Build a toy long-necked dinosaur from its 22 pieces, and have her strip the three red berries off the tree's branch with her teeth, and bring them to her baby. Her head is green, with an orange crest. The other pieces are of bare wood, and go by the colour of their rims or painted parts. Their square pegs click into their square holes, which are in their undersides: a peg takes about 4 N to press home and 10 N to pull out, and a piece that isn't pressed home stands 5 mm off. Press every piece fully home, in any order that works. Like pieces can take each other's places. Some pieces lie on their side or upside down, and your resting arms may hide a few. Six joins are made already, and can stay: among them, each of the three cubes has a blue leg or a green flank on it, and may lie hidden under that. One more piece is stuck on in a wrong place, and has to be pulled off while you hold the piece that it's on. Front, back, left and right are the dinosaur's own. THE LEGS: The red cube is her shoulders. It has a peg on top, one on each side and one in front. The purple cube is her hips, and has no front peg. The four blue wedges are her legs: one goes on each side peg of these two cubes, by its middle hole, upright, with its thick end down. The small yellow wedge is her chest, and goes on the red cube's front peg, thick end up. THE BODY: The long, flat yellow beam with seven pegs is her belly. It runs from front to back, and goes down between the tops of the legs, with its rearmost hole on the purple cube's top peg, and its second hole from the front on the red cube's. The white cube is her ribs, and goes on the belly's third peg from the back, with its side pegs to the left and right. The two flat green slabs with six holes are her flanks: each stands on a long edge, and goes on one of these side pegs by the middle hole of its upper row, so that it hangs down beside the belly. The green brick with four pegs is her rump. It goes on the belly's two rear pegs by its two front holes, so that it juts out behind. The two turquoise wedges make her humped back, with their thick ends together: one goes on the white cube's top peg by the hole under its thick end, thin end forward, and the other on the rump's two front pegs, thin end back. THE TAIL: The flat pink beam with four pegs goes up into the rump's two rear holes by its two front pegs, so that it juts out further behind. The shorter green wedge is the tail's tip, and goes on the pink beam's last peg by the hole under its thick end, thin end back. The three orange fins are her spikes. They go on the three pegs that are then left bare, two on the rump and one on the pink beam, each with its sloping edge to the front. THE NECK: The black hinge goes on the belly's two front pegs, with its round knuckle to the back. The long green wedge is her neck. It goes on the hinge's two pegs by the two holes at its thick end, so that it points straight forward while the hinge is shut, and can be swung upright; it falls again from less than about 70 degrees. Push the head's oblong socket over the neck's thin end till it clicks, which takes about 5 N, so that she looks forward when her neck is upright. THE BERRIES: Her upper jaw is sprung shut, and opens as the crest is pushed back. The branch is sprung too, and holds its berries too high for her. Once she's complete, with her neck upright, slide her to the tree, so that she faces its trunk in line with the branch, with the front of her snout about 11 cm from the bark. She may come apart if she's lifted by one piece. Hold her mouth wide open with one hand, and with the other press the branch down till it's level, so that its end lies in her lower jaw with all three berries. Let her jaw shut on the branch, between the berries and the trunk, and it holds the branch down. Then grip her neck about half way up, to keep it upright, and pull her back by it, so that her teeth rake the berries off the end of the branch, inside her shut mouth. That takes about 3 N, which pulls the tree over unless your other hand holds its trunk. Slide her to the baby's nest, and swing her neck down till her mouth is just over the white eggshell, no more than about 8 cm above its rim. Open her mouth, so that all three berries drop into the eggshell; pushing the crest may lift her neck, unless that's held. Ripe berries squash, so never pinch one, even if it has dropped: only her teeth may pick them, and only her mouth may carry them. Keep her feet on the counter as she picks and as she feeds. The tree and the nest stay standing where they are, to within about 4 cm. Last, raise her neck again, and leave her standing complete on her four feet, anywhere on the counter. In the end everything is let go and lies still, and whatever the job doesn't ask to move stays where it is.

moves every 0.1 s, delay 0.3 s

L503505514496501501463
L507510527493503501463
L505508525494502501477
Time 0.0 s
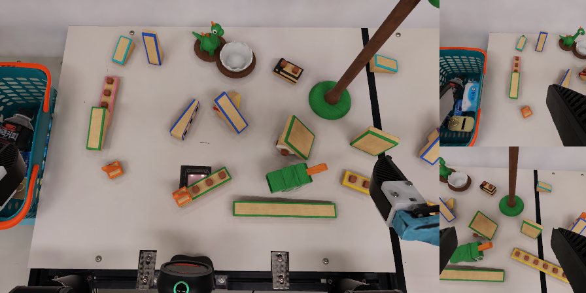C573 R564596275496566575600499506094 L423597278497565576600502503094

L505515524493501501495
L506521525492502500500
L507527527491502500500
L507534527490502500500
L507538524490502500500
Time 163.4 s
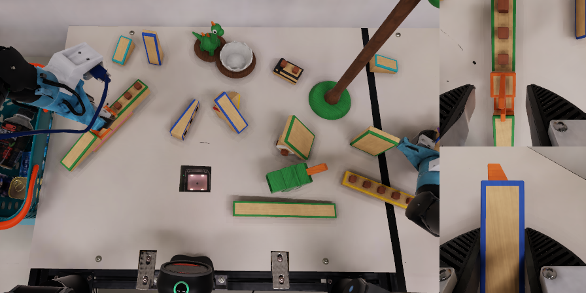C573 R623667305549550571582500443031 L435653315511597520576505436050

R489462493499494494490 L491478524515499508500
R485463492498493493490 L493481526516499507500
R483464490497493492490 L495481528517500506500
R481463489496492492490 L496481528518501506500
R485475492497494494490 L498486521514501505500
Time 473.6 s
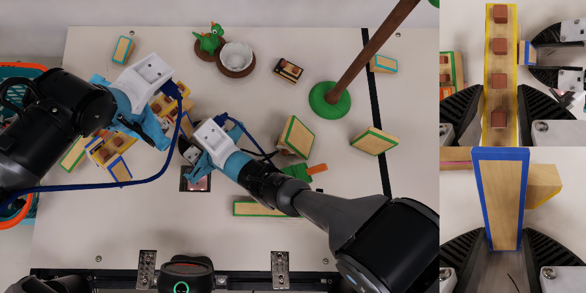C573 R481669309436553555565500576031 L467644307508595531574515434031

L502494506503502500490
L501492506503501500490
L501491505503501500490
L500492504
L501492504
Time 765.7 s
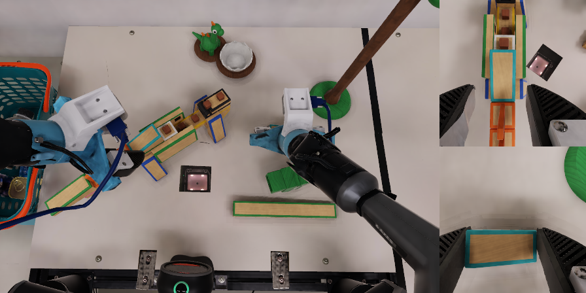C573 R534667310498588547600500504063 L460638292535589529557504418050

R497500501
R498500501
R498500501
R498500501
R498500501
R498500501
R498500501
R498500501
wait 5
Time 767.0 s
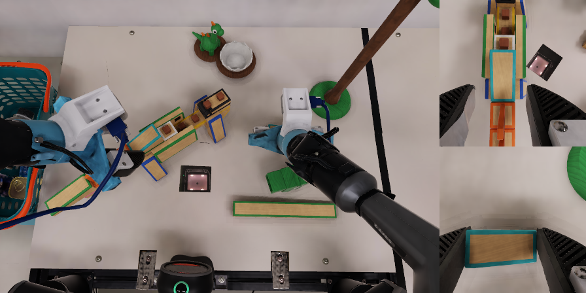C573 R534667310497588547600501504063 L460638292535589529557504418050

R500503500
R500506500
R501508500
R501508499
R502508498
R503507497
R503507497
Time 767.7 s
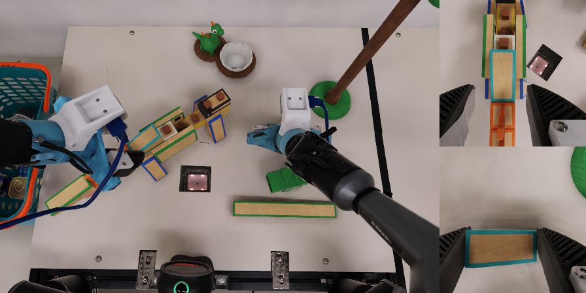C573 R533668311497588548600502504063 L460638292535589529557504418050

R503507497
R503506497
R503505496
R504504496499500498521
R503503496499500498521
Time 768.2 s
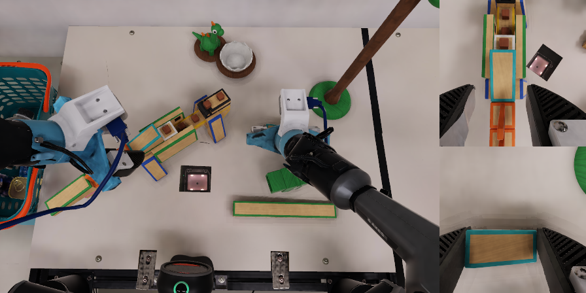C573 R533670311496588548600502504063 L460638292535589529557504418050

R503503496499500499517
R504503496
R505504497
R504504497
R504504496
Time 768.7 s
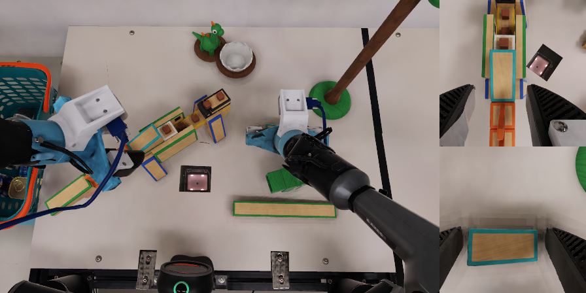C573 R532670311496588548600502504082 L460638292535589529557504418050

R504503496
R504504496
R504504496
R504503496
R504503496
R504504496
R504504496
R504503496
R504504496
R505503496
R505503496
R504504496
R504503496
R504493490 L512488504504503498507
R504482484 L526477507508507495507
R507472479 L536472511510510494500
R510468477499500498500 L539471513511511494500
R511468477500500497500 L539475514510511494500
R514467476 L541485515508511495500
R517465476501500498500 L543492515507512496500
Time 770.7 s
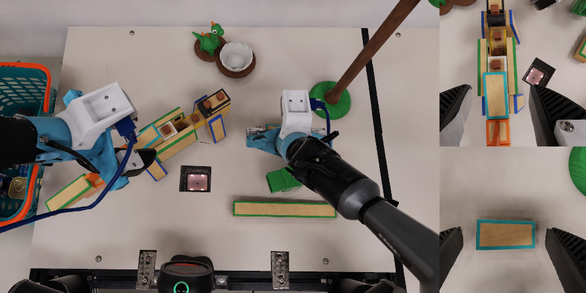C573 R533662307496587549600503503082 L469631293543584533550508414057

R518465476501500498500 L543496515506512497500
R520466476502500498500 L542503515504512498500
R522467475502500498500 L542509515503511499500
R523468476503499498500 L541513515502511500500
R526471475503499498500 L539518514501510501500
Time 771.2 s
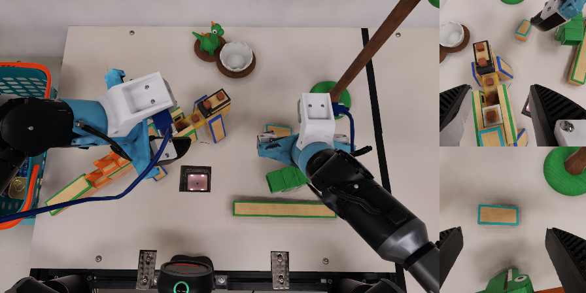C573 R538646298497585552600502503082 L488628299553579530533514407057

R528473475504500498500 L537522513500510502500
R530475474504501498500 L536524512499509502500
R530476474503501498500 L534526511499508503500
R530476474503500498500 L534527510498508503500
R528476474502500498500 L533527510498508503500
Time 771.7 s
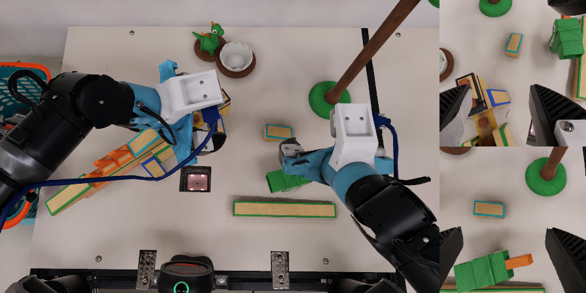C573 R546633291496581559600502504082 L502637303555581522520513403057

R519484482 L531529509498507504500
R511492489 L530530507497507505500
R506499494 L527529505496507505500
R504500496 L518522503497505505500
R504500497 L513519502497504504500
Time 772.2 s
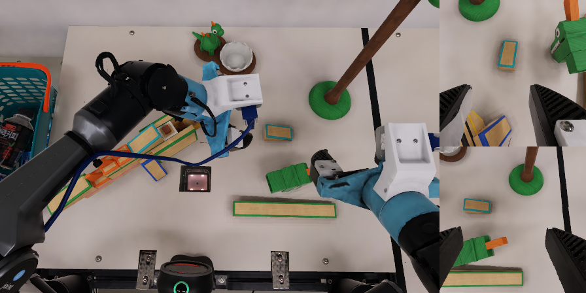C573 R554624284497578562600501504082 L515649306553584514510510401057

R504500497 L512517502497504504500
R504500497 L512516502497504504500
R503500497 L510515500497503504500
R503500497 L507513499498502503500
R503500497 L505510499498502503500
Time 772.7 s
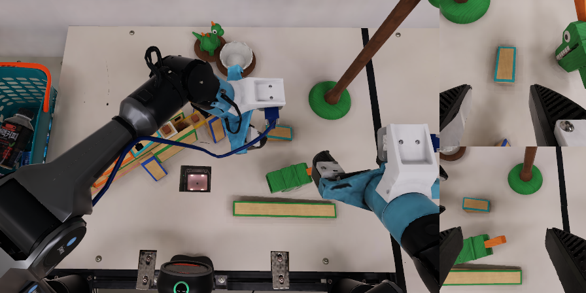C573 R554625284497579562600501504082 L522657308550586508503507400057

R503500497 L505509500498502503500
R503500497 L505508500498502503500
R503500497 L504509500498502502500
R502500498 L503509500498502502500
R502500498 L502506499
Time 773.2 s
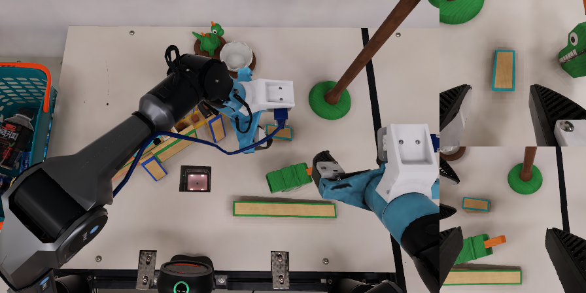C573 R554624283497579562600501504082 L526661308548588505501505400057

L501503499
L500502498
L499502498
L499502499
L499502499
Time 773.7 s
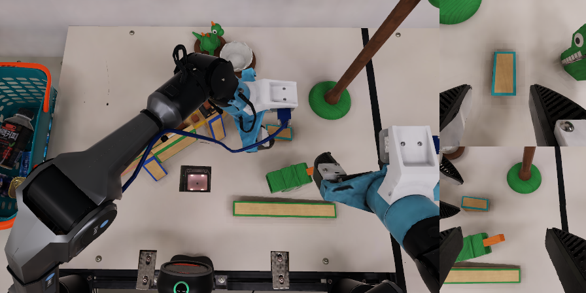C573 R555624283497579561600501504082 L526662308547588503500504400057

L499502498
L499502498
L499502498
L499502499
L499502499
L499502499
L499502499
L504510499
L507516499
L510519500
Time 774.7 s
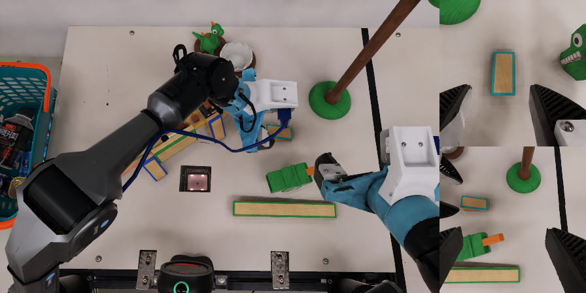C573 R555624283497579561600501504082 L526662308547588503499503400057

L510517502
L508511503
L507507504
L507506504
L507506504
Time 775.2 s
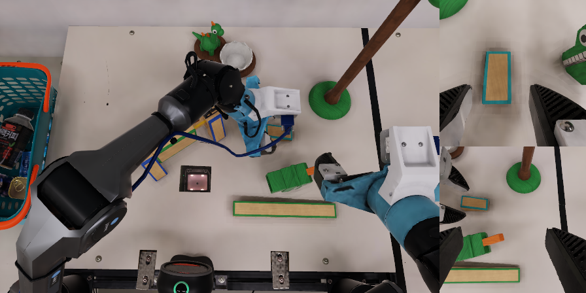C573 R555624283497579561600501504082 L529669307545589501498502400057

L507507504
L508507503
L507505503
L506503503
L505500503
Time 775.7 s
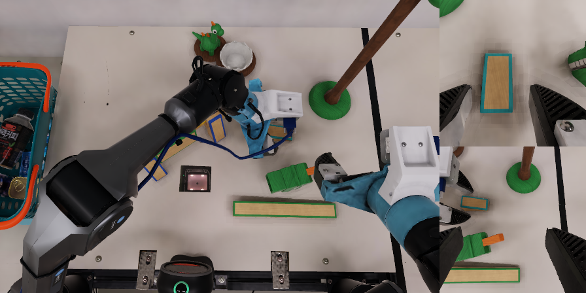C573 R555624283497579561600501504082 L530672307545589501499502400057

L504499503502499499460
L503499503502499499460
L503499503501499499460
L502500502501499499470
L501500502501499499470
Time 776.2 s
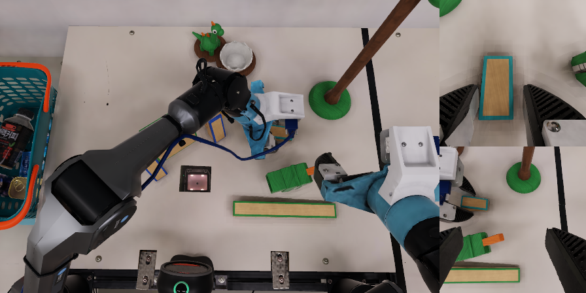C573 R555624283497579561600501504082 L531673307546589502499503400031

L501500502501500500470
hold
hold
hold
hold
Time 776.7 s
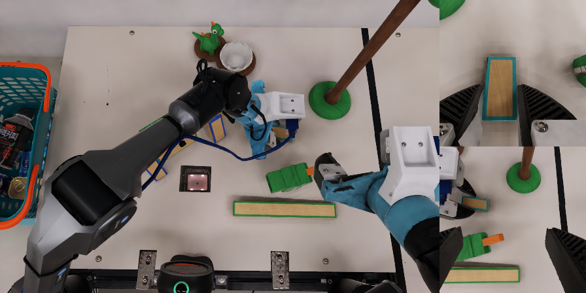C573 R555624283497579561600501504082 L532673308546589503499504400031

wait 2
R491492501504495501500 L500488501
R483484501507491502500 L500477500
R476480501509487503500 L492466498501497499490
R472477503511485504500 L485460496502495499490
R474478504510486505500 L483462495502495498490
R475481503509487505500 L479463496502494499490
R475483502509486505500 L475465496503493499490
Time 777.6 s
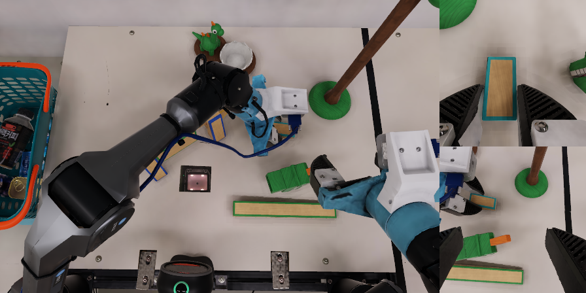C573 R549620282488574566599502516082 L530662308547588506502506400031

R475484502510486504500 L472465497503491500490
R475489502509486504500 L471464498503490500490
R475493501508486504500 L471463499504490499490
R475495500508485504500 L469464499504490499490
R474497500508485504500 L467467498503489500490
